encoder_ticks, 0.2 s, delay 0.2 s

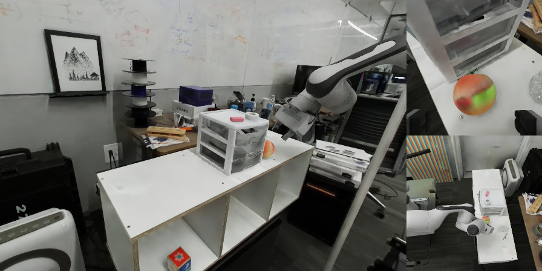R joints -67 51 49 -106 -8 147 -34, 639 -189 408, 30 44 -85, 81 -58 -1, 78. Camera 268 534 668, 71 -61 -37, -63 -78 7
1290,2627,2609,842,1958,3717,1665,78

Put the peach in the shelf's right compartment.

1347,2672,2571,869,1952,3757,1667,78
